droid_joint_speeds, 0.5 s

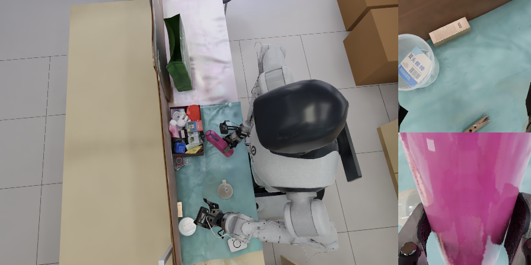R joints -106 -32 29 -115 -11 16 -35, 176 -126 103, 74 41 -54, -2 -78 -62, 65. L joints 116 -74 -88 -126 78 -16 -36, 339 196 203, 72 -34 -61, -44 -90 -3, 101. Camera 342 167 1489, -3 -27 -96, -99 10 0

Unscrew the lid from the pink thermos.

[0.21, -0.09, -0.12, 0.33, -0.66, -0.24, 0.03, 0.80, -0.19, 0.28, 0.14, -0.10, -0.19, -0.42, -0.26, 0.17]
